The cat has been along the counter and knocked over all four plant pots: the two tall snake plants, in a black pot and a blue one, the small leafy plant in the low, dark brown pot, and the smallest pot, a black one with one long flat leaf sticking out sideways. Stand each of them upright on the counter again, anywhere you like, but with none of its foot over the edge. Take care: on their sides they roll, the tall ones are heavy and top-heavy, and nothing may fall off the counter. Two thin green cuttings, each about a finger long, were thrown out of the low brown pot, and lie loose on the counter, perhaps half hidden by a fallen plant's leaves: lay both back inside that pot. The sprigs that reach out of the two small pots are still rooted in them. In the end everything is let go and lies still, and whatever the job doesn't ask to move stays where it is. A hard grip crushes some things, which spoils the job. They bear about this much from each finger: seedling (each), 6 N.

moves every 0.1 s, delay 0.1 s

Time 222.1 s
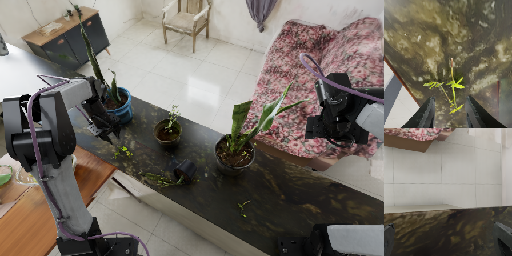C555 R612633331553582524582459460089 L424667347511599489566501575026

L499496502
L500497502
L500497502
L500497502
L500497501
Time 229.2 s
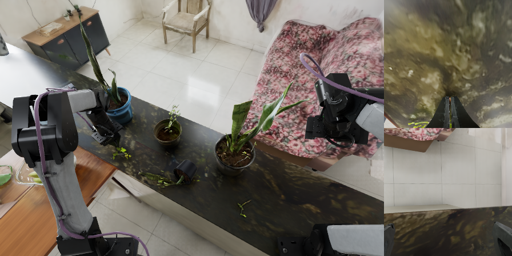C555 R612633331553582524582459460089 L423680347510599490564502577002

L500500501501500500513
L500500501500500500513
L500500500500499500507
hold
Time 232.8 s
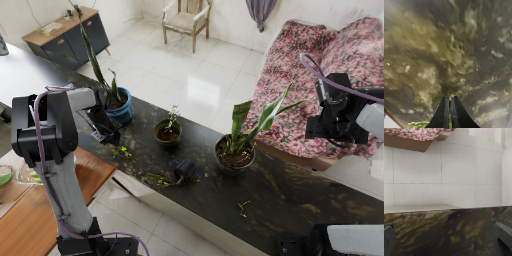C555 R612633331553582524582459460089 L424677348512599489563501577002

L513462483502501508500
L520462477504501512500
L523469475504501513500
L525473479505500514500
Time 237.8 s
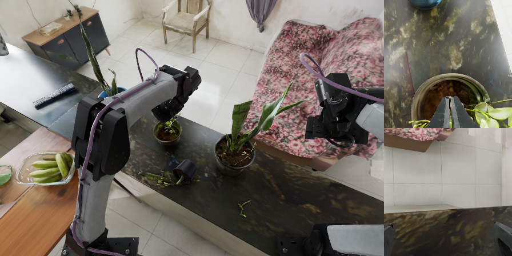C555 R612633331553582524582459460089 L470649361457585531563504577002

L503516505503500498500
L503512506503500498500
L503510506503500498500
L503510504
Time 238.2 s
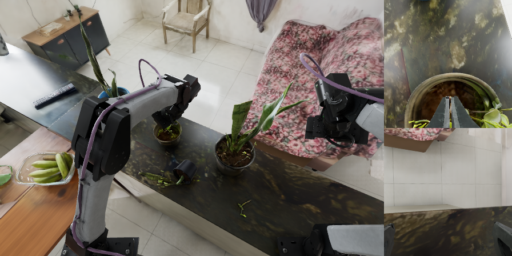C555 R612633331553582524582459460089 L470655362458585532563502577002

L502510503
L502509503
L501510502
L501512502
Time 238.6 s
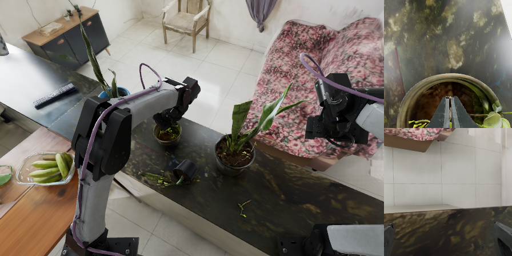C555 R612633331553582524582459460089 L471657362459585533563501577002

L501511501
L501508502
L501507501
L500506501
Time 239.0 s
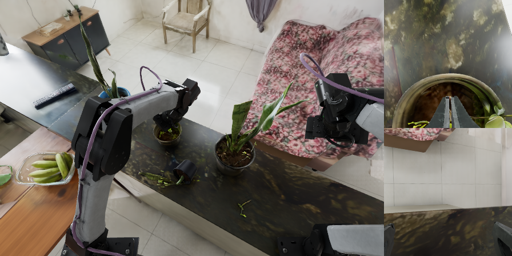C555 R612633331553582524582459460089 L471658362459585534563500577002

L500506500
L500506500
L500505500
L500505500
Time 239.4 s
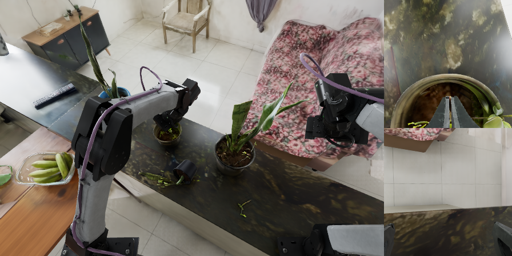C555 R612633331553582524582459460089 L471658362459585534563500577002

L500504500
L500502500
hold
hold
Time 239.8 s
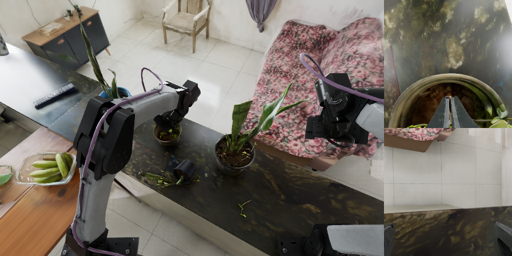C555 R612633331553582524582459460089 L471660362458585533563501577002

hold
L500500500500500500515
L500500499500500500515
L500500499500500500509
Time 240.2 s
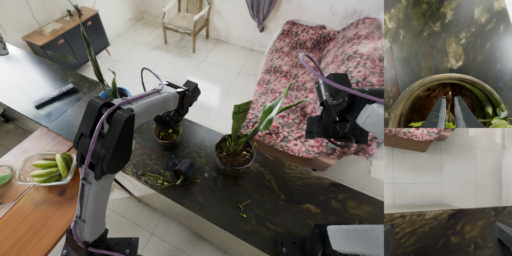C555 R612633331553582524582459460089 L471660362458585533563501577015

hold
L502489497
L505478495
L508463493
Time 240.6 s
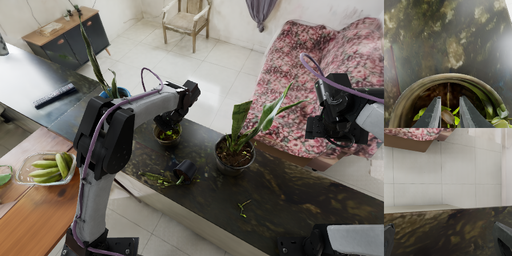C555 R612633331553582524582459460089 L471659361458585532563502577016

L511451492
L506454478498505500500
L499463464494510501500
L494473465494509501500
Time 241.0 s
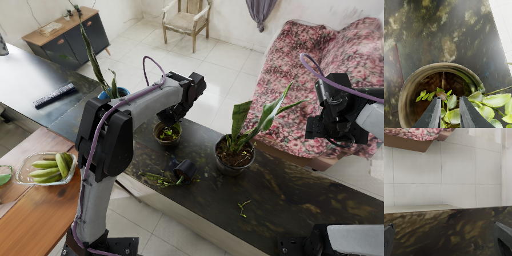C555 R612633331553582524582459460089 L475649358459585533566502575016

L496478462493513499500
L499484460492517498500
L501489463492517498500
L508488464493520497500
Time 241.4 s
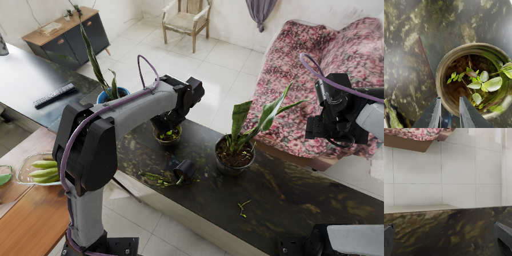C555 R612633331553582524582459460089 L473646345461587530575511566016

L513489464493522496500
L511491470494518497500
L515492469493519497500
L517494468492521496500
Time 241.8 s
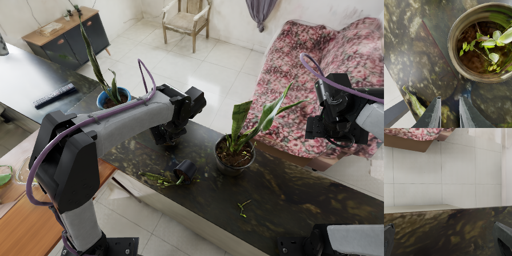C555 R612633331553582524582459460089 L476646336467589531585514550016

L520497461490525497500
L525496458490527497500
L530496461490527496500
L531499462490527497500
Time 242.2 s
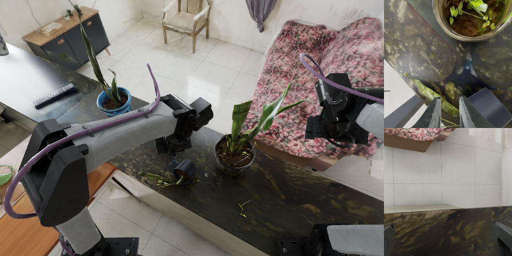C555 R612633331553582524582459460089 L484647324474592529595519526016

L531501464489527497500
L531502463489527497500
L521499474492519497500
L522501474492520498506
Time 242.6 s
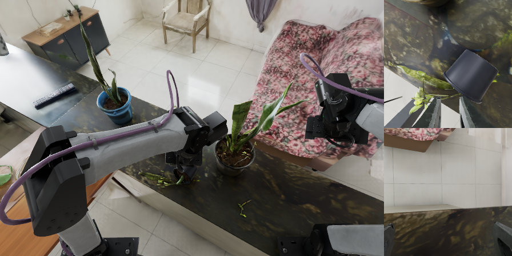C555 R612633331553582524582459460089 L494649314482595525598519499016

L525503473491521498506
L520502478493517498500
L525505475492519498500
L529506474491521498500
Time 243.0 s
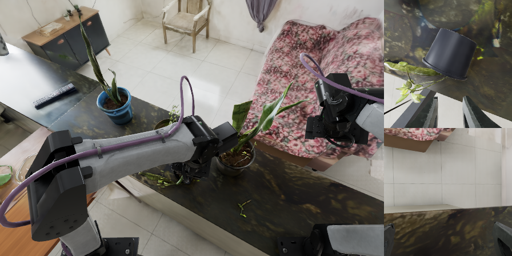C555 R612633331553582524582459460089 L500650307486596522596519481021

L525505480492517498500
L531504479492519497500
L536503479492521496500
L531501483493517496500
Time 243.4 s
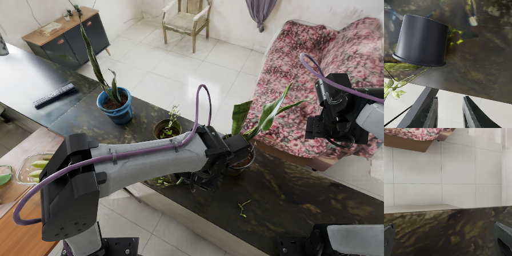C555 R612633331553582524582459460089 L507653301488598518591518463021

L535504482493519496500
L537505481492520497500
L534504484493518497500
L537505483493519497500
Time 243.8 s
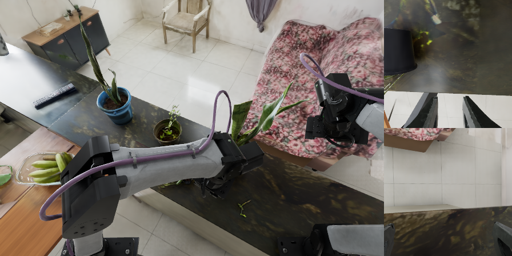C555 R612633331553582524582459460089 L517656297492599514583515446021

L538506484492520497500
L536504486492519497500
L537507487492519497500
L537507487492520498500
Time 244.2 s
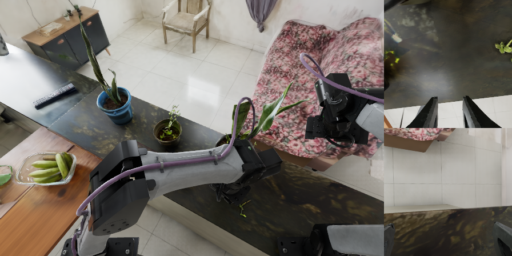C555 R612633331553582524582459460089 L528660294495599510573511432021

L539507488492519498500
L527504490493515499500
L520502491493513499500
L516500492494511500500
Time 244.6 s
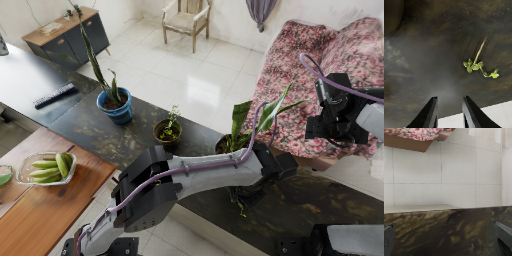C555 R612633331553582524582459460089 L538663293497600506562507422021

L520500493494511499500
L518502493495510499500
L513502492495509500500
L510501492495507500500
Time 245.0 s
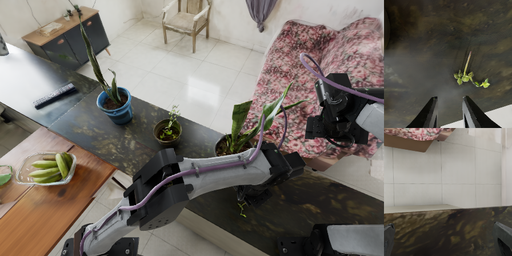C555 R612633331553582524582459460089 L544665293498600505556505417021

L510499493495506499500
L510499493495506499500
L510499493495506499500
L510500493496506499500
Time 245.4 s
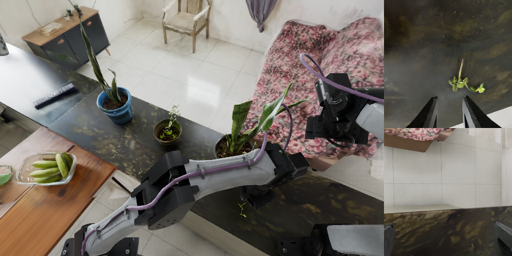C555 R612633331553582524582459460089 L547665293498600504552504415021

L507499493496505500500
L504498493496504500500
L502497493496503499500
L501497493497502499500
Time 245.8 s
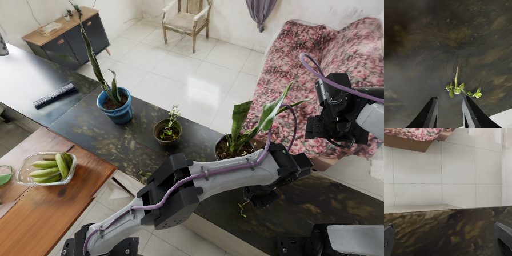C555 R612633331553582524582459460089 L548666293498600503550504413021

L501497493497502499500
L501497494497502499500
L501497494497502499500
L501497496
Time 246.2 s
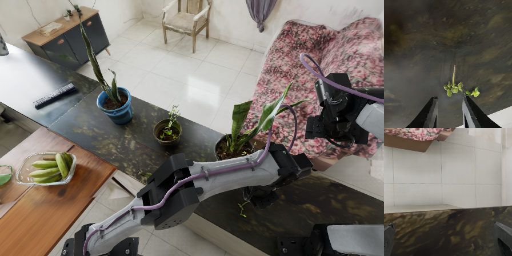C555 R612633331553582524582459460089 L548666292498600501549502413021

L500497498
L500497499
L500497500
L500497500
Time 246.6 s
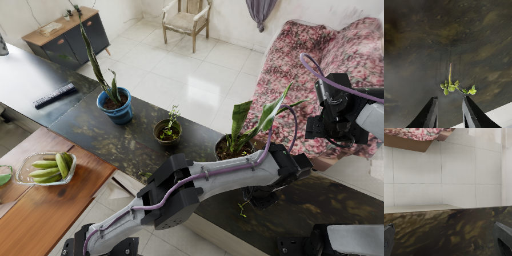C555 R612633331553582524582459460089 L548666291498600500548500412021

L500497501
L500497501
L500497501
L500497501
L501497501
L501497501
L501497501
L501497501
L501497501
L502497501
L502498501
L502497501
L501498501
L502507501501501499500
L502516501501502499500
L502517500
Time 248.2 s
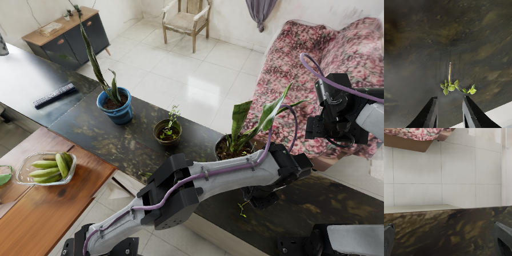C555 R612633331553582524582459460089 L549667291499600500548500412021

L501520500
L503519500500502499500
L502520500
L501520500
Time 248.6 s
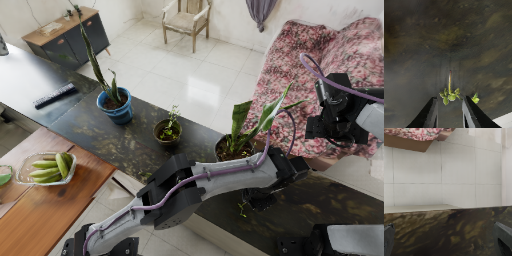C555 R612633331553582524582459460089 L549671291499600500547500412021

L500520500
L500520500
L499518500
L499519500
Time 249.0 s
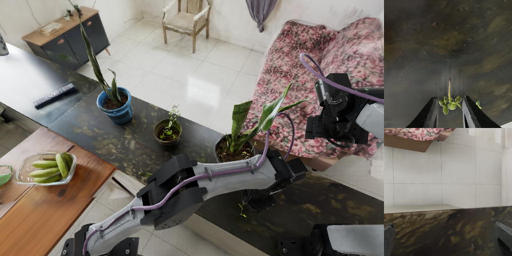C555 R612633331553582524582459460089 L549673291501600500546500411021

L497521499
L497520499
L496519499
L497516499
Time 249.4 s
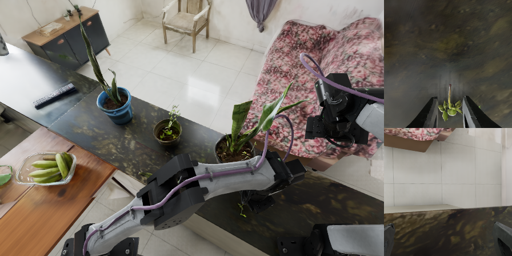C555 R612633331553582524582459460089 L550674291501600501546500411021

L497516499
L496515499
L496515499
L496515499
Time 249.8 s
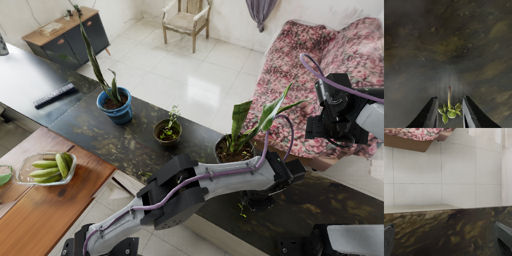C555 R612633331553582524582459460089 L550675292502600501546500411021

L496513499500501502485
L497511499500500502486
L498509499500500502494
L500504500
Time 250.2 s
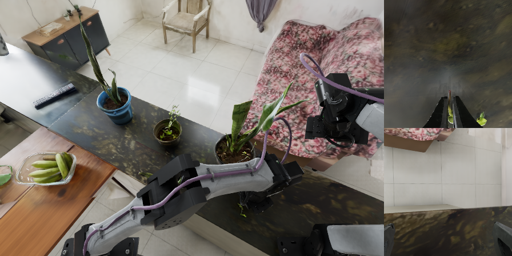C555 R612633331553582524582459460089 L549678291500600500546500411004

hold
L502498500
L502496500
L502497500
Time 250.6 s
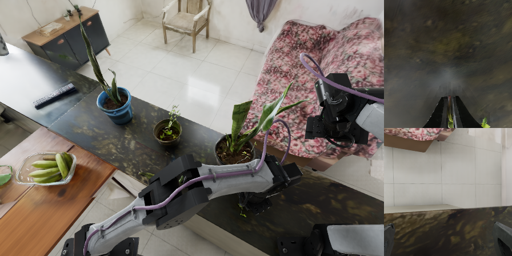C555 R612633331553582524582459460089 L549679291499600500546500411004

L502497501
L501497501
L501497501
L500498501
L500498501
L500498501
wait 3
L500499500500500500511
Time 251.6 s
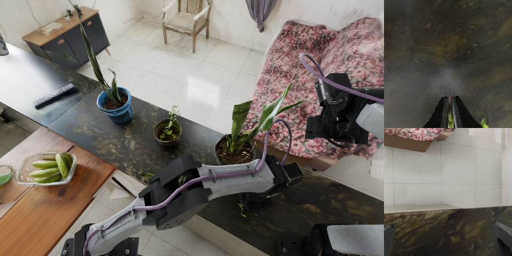C555 R612633331553582524582459460089 L549678291499600500546501411004

L500499500500500500511
L499499500500500500507
hold
hold
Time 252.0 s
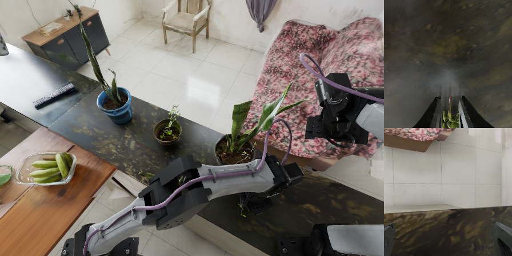C555 R612633331553582524582459460089 L549678291500600500546501411015

hold
L499499500499500500492
L499499500499500500492
hold
hold
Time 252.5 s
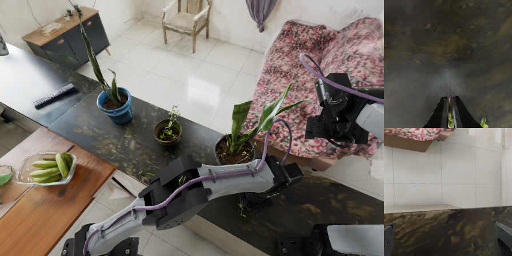C555 R612633331553582524582459460089 L549678291499600500546501411004

hold
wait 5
L500500500500500500511
L500500499500500500511
L500500500500500499507
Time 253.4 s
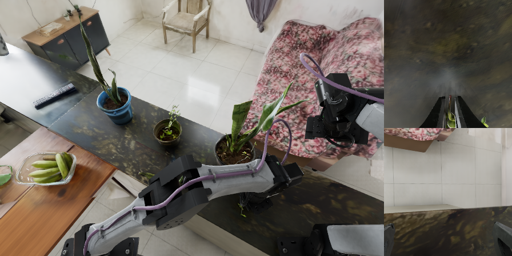C555 R612633331553582524582459460089 L549678291499600500546501411014

L500500500
hold
L502498500
L503497500501500499492
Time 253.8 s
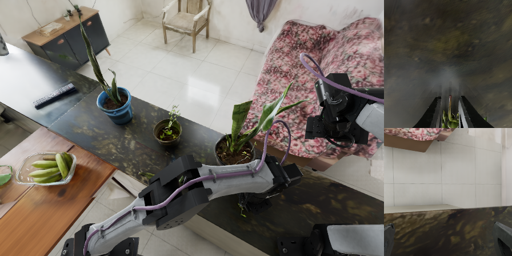C555 R612633331553582524582459460089 L548679291499600500546501411014

L502497501501500499492
L502497501
L502497502
L501497501
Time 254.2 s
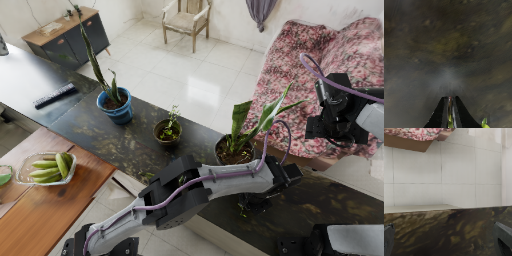C555 R612633331553582524582459460089 L548679291499600500546500411004

L501498501
L501498501
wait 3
L501488500
L501477500
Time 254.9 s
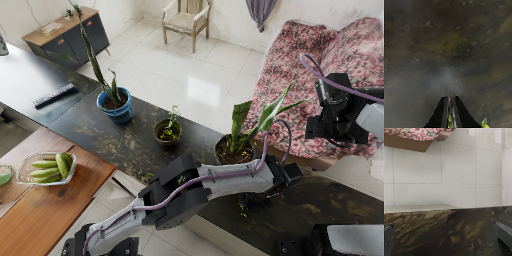C555 R612633331553582524582459460089 L549678291499600500546500411004

L495468500
L488465500500498500500
L472469500500495501500
L460477500500493501500
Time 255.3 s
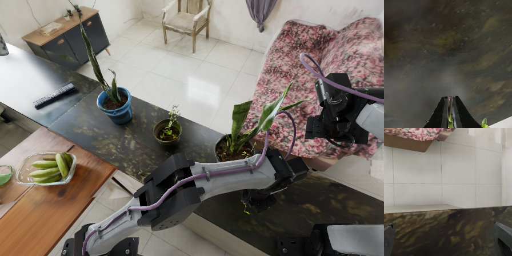C555 R612633331553582524582459460089 L548667291503600501546500411004

L460489501500492502500
L463492507501490500500
L466493511501489499500
L467495510501490499500
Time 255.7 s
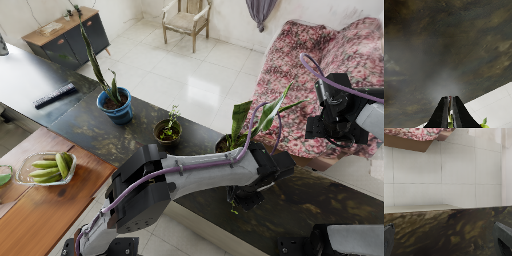C555 R612633331553582524582459460089 L534661290502600501552500415004

L466492514502489499500
L465491515503488498500
L468494515502489499500
L466494518502488499500
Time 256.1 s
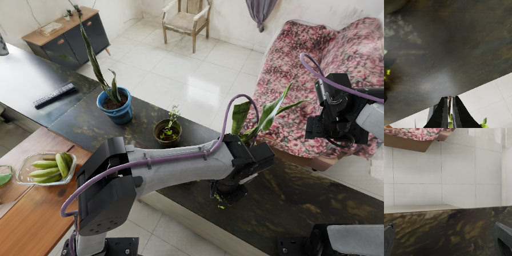C555 R612633331553582524582459460089 L523656293504600503560500420004

L466494520502488500500
L466497518502489501500
L466496521503488500500
L465496523503488500500
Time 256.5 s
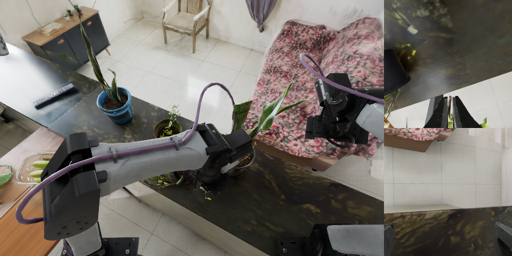C555 R612633331553582524582459460089 L513652298506600505569500427004

L468498523502488501500
L468497526502488501500
L467499526502488501500
L468501523501489501500
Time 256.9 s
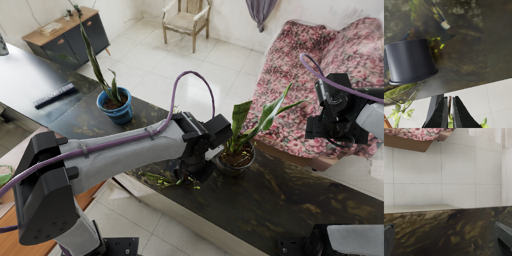C555 R612633331553582524582459460089 L503649306508599509578499437004

L467500525502489501500
L468499527502489501500
L470501524502490501500
L469501526502490501500
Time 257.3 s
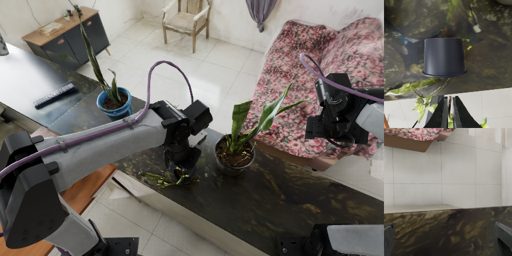C555 R612633331553582524582459460089 L493646315508599512586499449004

L468501527502490501500
L471501526502491501500
L472502529502490501500
L474502531502490501500
